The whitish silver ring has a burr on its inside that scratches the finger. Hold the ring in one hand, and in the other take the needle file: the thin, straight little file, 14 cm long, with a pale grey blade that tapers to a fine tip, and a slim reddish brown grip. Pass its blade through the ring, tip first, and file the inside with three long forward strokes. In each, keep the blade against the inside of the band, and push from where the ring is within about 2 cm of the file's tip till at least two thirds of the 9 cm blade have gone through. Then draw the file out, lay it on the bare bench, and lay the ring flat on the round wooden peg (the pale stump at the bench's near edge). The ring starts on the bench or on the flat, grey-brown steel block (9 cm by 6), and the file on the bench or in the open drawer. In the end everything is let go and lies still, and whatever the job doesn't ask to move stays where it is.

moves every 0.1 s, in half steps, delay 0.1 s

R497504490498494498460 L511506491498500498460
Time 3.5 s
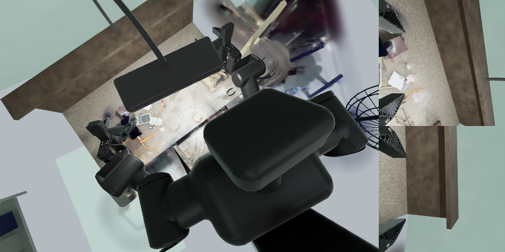C586 R517657383444527578581503558108e594652260 L417657276482557580597500522108e480647172

R494510481494490495460 L522510484498500496460
R488522459491480489460 L544522466495498493460
R484530442487472485460e573482535 L561530452493498491460
R479538426484464478466e586474549 L580542438489498487460
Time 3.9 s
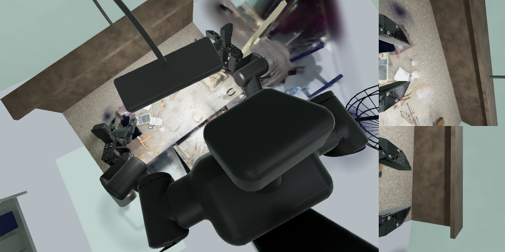C586 R515660378437533570575502566067e598651262 L423659272483559579597497523067e486645168

R482542418482458474476 L589546428487498485462e580446425
R472538413482454474488 L596548425488500483476e584430420
R474532419486456475500 L592550421485498485488
R472532417489456473500 L592550421485498485500
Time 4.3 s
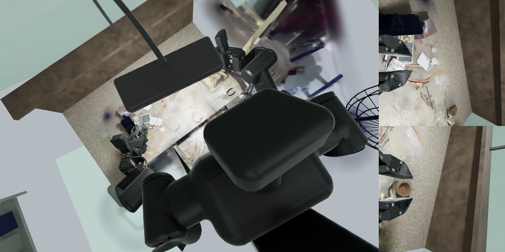C586 R511670360428553544553502585039e611646272 L440668259489566574596489524028e501634154

R472534415491454471500 L598548423488498483500
R472534417495454471500 L595552417485498485500
R474536419495456469500 L597554417484498482500
R474538417497456470500 L598554425480504480500
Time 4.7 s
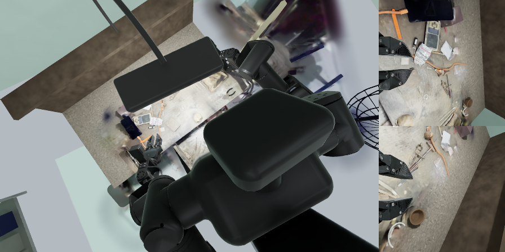C586 R506678342431570516524501597038e615638286 L458676245495572569595482526025e512612140

R472534421501454470500 L593552437478508480500e473430463
R474538419503454468500 L581548456474516479500e428492473
R474536419505454468500 L574548465468524475500
R474536417507454469500 L559540488468528477500
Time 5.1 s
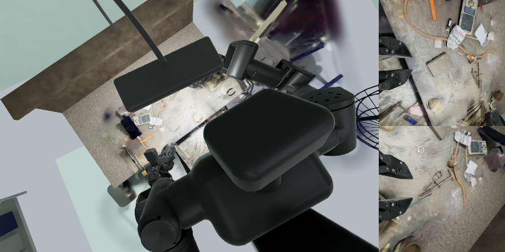C586 R501687324446584495492500600038e608631300 L476687232512583554593472524025e506603134

R472536419509454471500 L552538501470530481500
R470536419513454471500 L552546505473530491500e388604553
R474538419515454471500 L555556497474528497500e367562547
R475534425514458475500 L561576476473524511500
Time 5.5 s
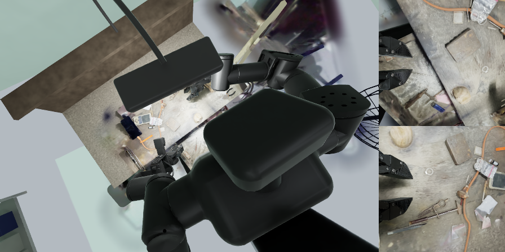C586 R496695307469594487461500592038e593625310 L489696230530590532593465513025e487623141

R480530440512464477500 L568594462472524523500e450542541
R486520458510476485500 L589604456475526530500e490540537
R488510477507484491500 L601600458479524528500
R495506491505492494500 L592582465484520523500
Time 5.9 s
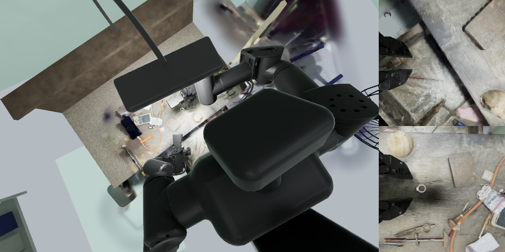C586 R493700295484598488442500582038e577621313 L499714224514598513599485505025e479630148

R496500500 L579570474488516521500
R500498504 L554550483492512515500e514522525
R498498504 L541532488495508508500e500518520
R498498504 L513516495498504504500
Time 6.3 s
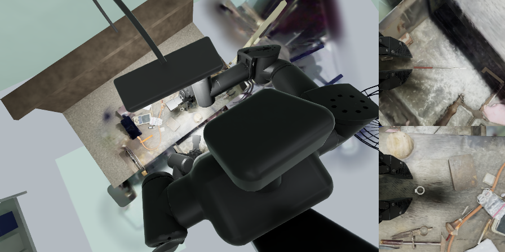C586 R493701294486598489440500580038e575621313 L512727219502600504600499496025e485635153

R498498504 L506506497
hold
hold
hold
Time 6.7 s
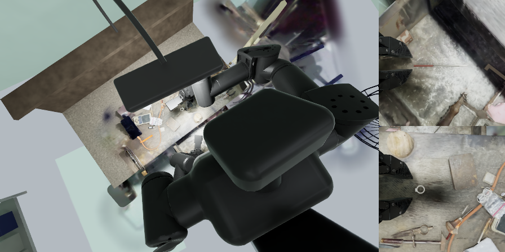C586 R492701294486598490440500580038e574621313 L513728218501600503600500494025e484636154

hold
R496506496 L501506506
R493514493 L503514510
R487528485 L506526521
R486542477 L507536527
R489548473 L507540527e483524534
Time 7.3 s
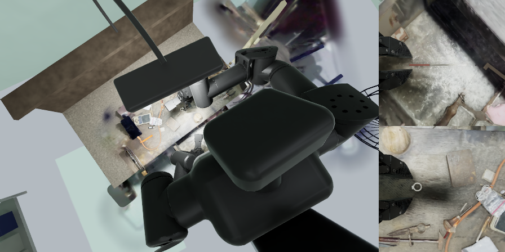C586 R490704294485598491440499580038e573622312 L514732221501600503600499494025e484638157

R492546477 L506538523500498502500e479522534
R500534484 L499528512
R503524486 L499518506
R503514490 L500508502
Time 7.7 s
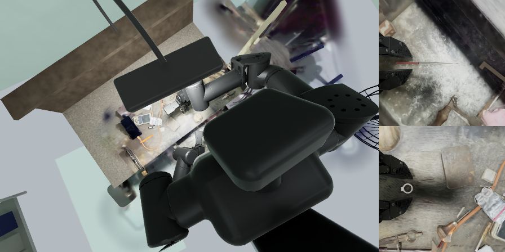C586 R488710292486598490440499580038e570625309 L515738224500600503600500496025e482642162

R503510490
R503506494
R503506494
R505504492
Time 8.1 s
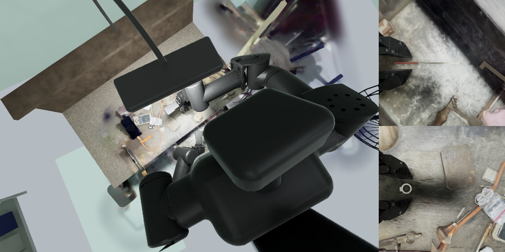C586 R488711291486598490440499580038e570626309 L515739224500600503600500495025e482642162

R505504492
R503504494
hold
hold
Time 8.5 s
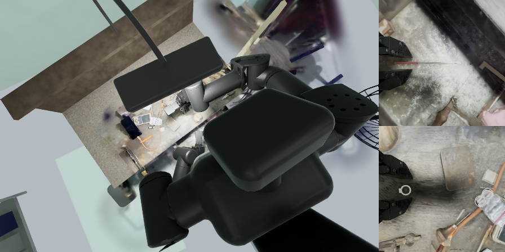C586 R488712291486598490440500580038e570626308 L515739224500600503600500495025e482642162

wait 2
R500502500 L498502500
R502504500 L498504498
R502506500 L498506498
R502506500 L500506500
R502506500 L500506500e481502506
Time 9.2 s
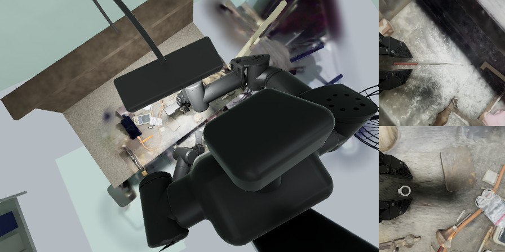C586 R488713290486598490440500580038e571626308 L515740224500600503600500495025e481642163

R500506500 L500506500e479502508
R500506500 L498508500
R500500500 L500500500
R500500500 L500500500
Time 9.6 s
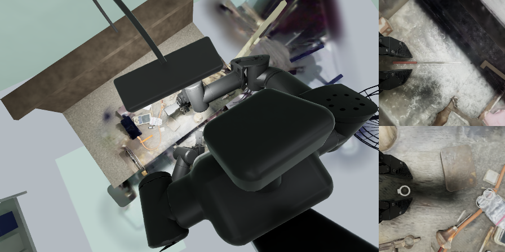C586 R488713290486598490440500580038e571626308 L515740224500600503600500495025e479643164

L500498500
hold
R500502500
R500504500
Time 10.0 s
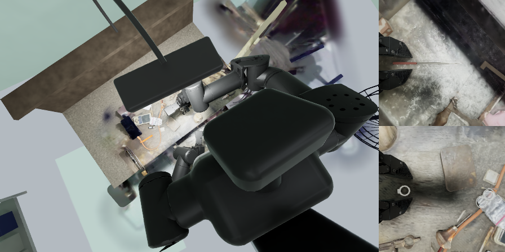C586 R488713290486598490440500580038e571627308 L515740224500600503600500495025e479643164

R500500500
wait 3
R500498500500500500462 L500500500500500500475
R500496500500500500462 L500500500500500500475
R500498502500500500472 L500500500500500500483
R502500502500500500481
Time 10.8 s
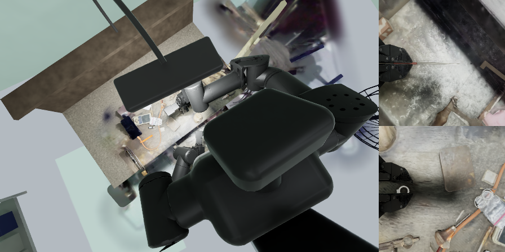C586 R488713290486598489440500580020e570627308 L515740224500600503600500495004e479643164

R502494502500500500481 L500490500e486498501
R502488502500500500481 L500482500e486498499
R502468504500500502490 L494462503504506500496
R499450508497500506490 L494446503504508498496
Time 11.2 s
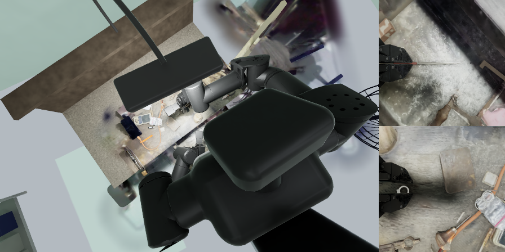C586 R489712289486598489440501580020e572626308 L516737224500600503600500495004e477642163

R505438515490498515490 L487432507510518497496
R512436517484498521490 L481424512516528498496
R526442525477498528490 L474420516522538496496
R534450519470496535490 L474418520527546493496e360456516
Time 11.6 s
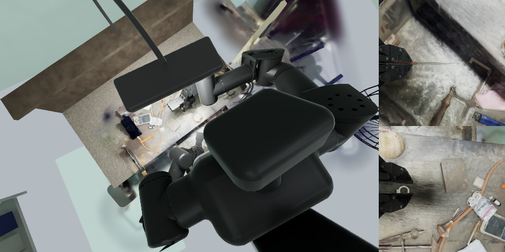C586 R490701291476595480438501579020e583623312 L513723226504599511598498480004e468638161

R546458525468496537490 L467422525527546493496e344444533
R546458523468496537490 L467424531525546490496
R548458525466498537490 L465438551523538492496
R550460527466498537490 L463450567521530494496
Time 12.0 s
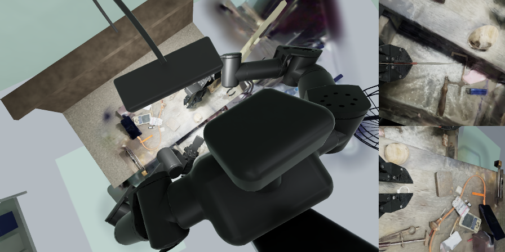C586 R497690293453577457434501575020e610620310 L508708231517595525587497450004e443629167

R549464529468498535490 L463466587517520494496
R546464527468498535490 L460476601513514493496
R540468524471498531490 L457480610513512495496
R536474522475498528490 L453482614515510495496
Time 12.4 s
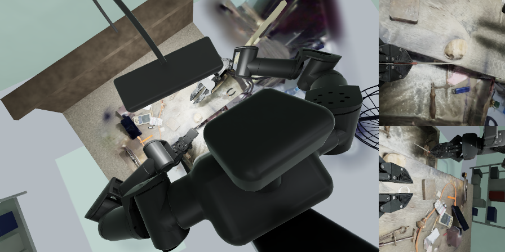C586 R506681297438550440431501572020e622619305 L503701247528591531578497438004e431623176

R525482516482498520490 L455482610513510495496
R515490512489500513490 L455484606511512495496
R503492506495500506490 L460484603513510495496
R500496502 L465486593511508495496
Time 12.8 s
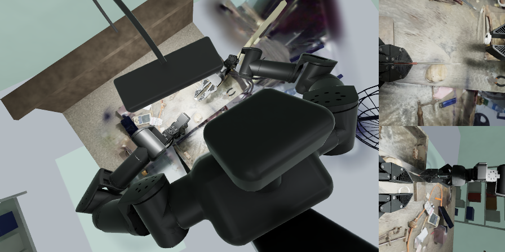C586 R510678299433535434430500571020e622621302 L496698268535587535573498431004e426621186

R498496502 L476490564506506497496
R498496502 L481492546506504499496
R498496502 L492498519
R500496502 L495500508
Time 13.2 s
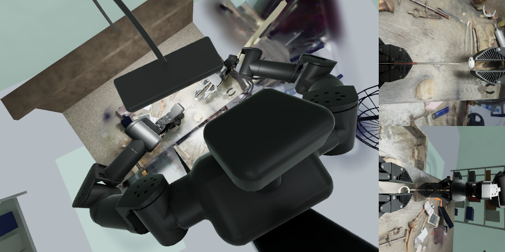C586 R510678299433534434430501571020e622621302 L491696280539584537570499428004e424620191

hold
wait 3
L502498502
L505494507
L511488511
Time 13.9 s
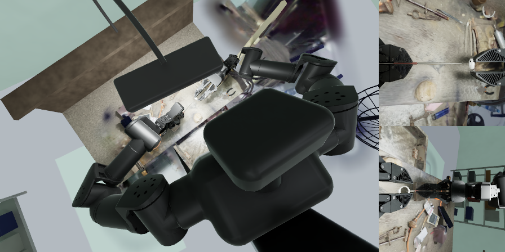C586 R510677299433534434430500571020e622621302 L491696280539584537570499428004e424620192

L517482516
L519482516
L519484514
L515490508
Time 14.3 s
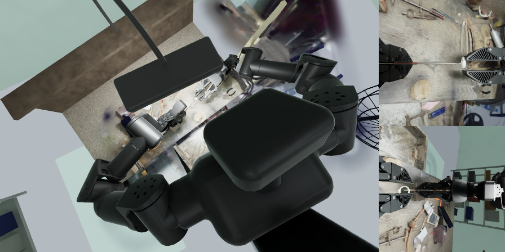C586 R510677299433534434430500571020e622621302 L494693282539584537570499428004e425622195

L514492501
L510494499
L510496497
L506498497
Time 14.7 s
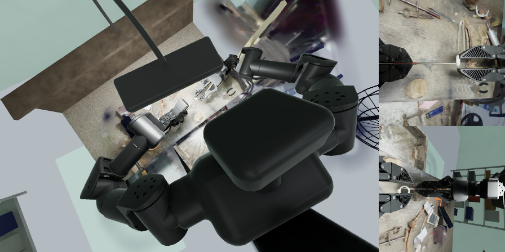C586 R510677299433534434430500571020e622621302 L496692283539584538570500428004e426624196

L506498497
L510496501
L514494503
L527482517
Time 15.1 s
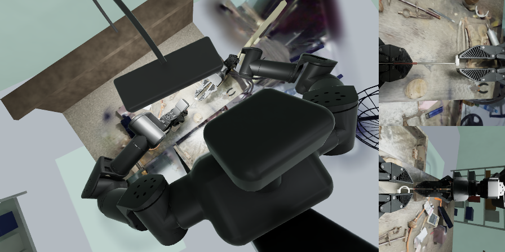C586 R510677299433534434430500571020e622621302 L497692283538584538570500429004e427625198

L537472528
L545466537
L545466535
L538472526
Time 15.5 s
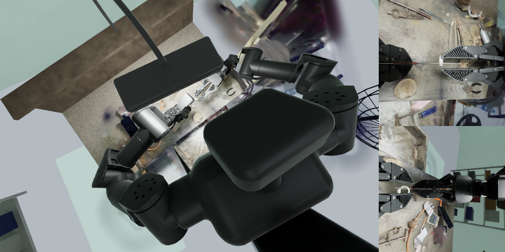C586 R510677299433534434430500571020e622621302 L503687289538585538570500429004e431630205

L528480519e510504541
L506498497e483482510
L488512481
L466532456
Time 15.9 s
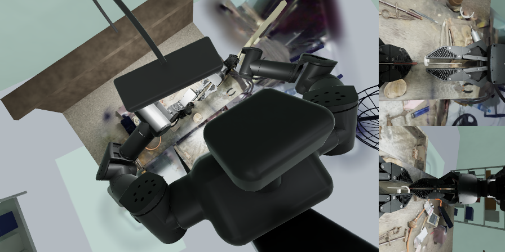C586 R510677299433534434430500571020e622621302 L505685292539584539570500429004e432630210

L455542445
L459540448
L470532459
L494510483
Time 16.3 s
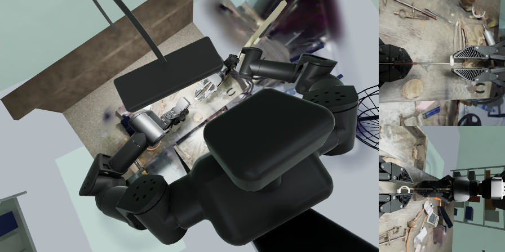C586 R510677299433534434430500571020e622621302 L498691284539584539570500429004e426624200

L510498499
L530482519
L541472530
L545466535
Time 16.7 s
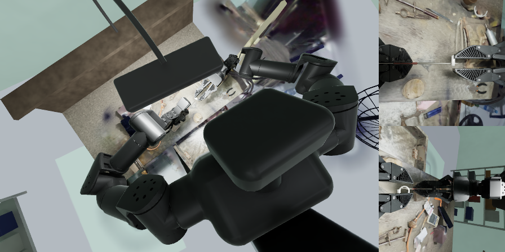C586 R510677299433534434430500571020e622621302 L499690285538585538570500429004e427625202

L545466535
L538472526
L528478519e508502541
L506498497e483478510
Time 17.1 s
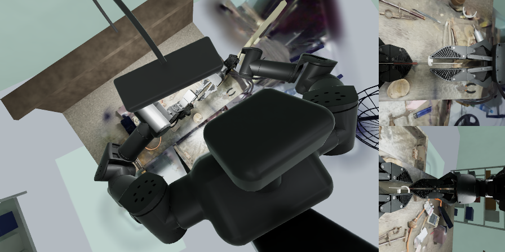C586 R510677299433534434430500571020e622621302 L505685292538584538570500429004e431630210

L488514481
L464534456
L455542445
L461538448
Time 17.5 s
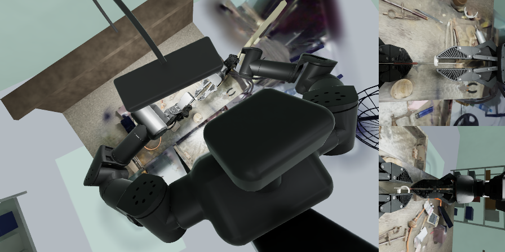C586 R510677299433534434430500571020e622621302 L502688288539583539570500428004e427625207

L472530459
L494510483
L508498497
L528482517
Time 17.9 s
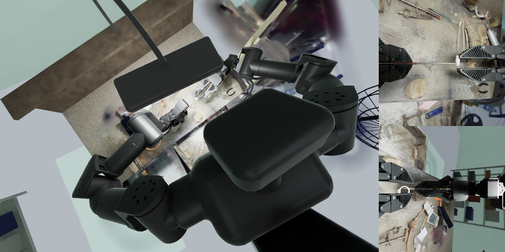C586 R510677299433534434430500571020e622621302 L497692283538584538570500429004e423621200

L541472530
L547466537
L545466535
L536472526
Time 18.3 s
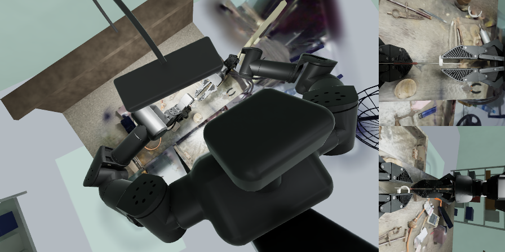C586 R510677299433534434430500571020e622621302 L503687289538585538570500429004e427626208

L528480519
L518490506e502498522
L510494499e495492514
L505500494
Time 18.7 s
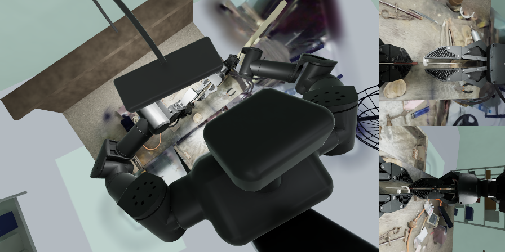C586 R510677299433534434430500571020e622621302 L506684293538584538570501429004e430628214

L505502494
L505502494
L505502494
L505502494
L505502494
L495506491
L487510489
L468522479
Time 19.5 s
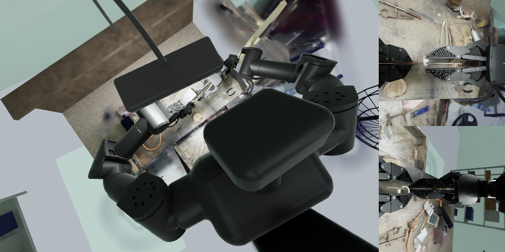C586 R510677299433534434430500571020e622621302 L506684292539584538570500429004e429626213

L457530472
L447538463
L446538459
L446538461498500504496
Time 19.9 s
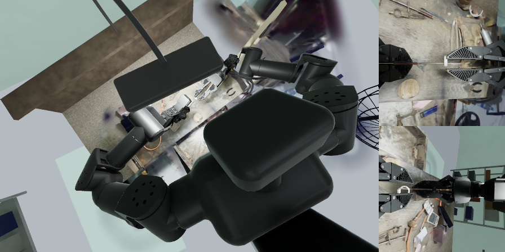C586 R510677299433534434430500571020e622621302 L499690286540584537569499428004e423621204

L447540465497500506496
R505506492505498494490 L452536493488502517496
R509510487511498489490 L459538512477504528496
R516516479524496480490 L469522551476508536496
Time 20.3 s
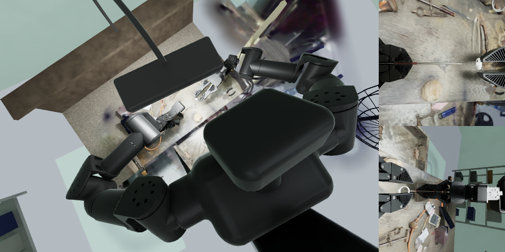C586 R511678298434537435430501571020e623620302 L489699279534590529568498427004e422617202

R521520474533494471490 L468522561472510539496
R523518468537494467490 L476524562474510536496
R523516466539492468490 L475532554479508532496
R524516464539492468490 L479538534488504521496
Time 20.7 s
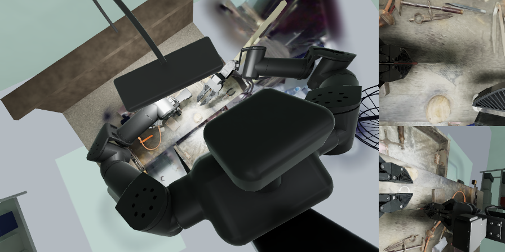C586 R516684293447565445428500569020e628614304 L485706287513599507563497423004e431622229

R522516464539492470490 L479538526497502512496
R522516462539492470490 L487528511e502484520
R520516458537492467490 L493514509e496482516
R516514455535492469490 L489502513
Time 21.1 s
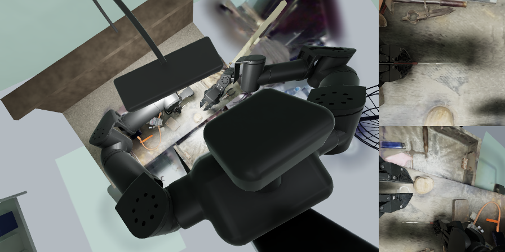C586 R522690288469589466425499566020e624613307 L484712289507600502562497421004e434618240

R514514457533490471490 L493500511
R511512467524492478490 L493500509
R506508477515494485490 L493500509e494478516
R505502490509496493490 L493500509e494478516
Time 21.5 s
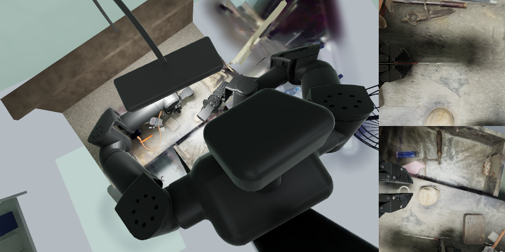C586 R525693281487598484423500564020e609618312 L484712289507600502562498421004e434617241

R498498496 L491500511
R500498504 L491500509
R500498504 L497500506
R500498504 L497500506
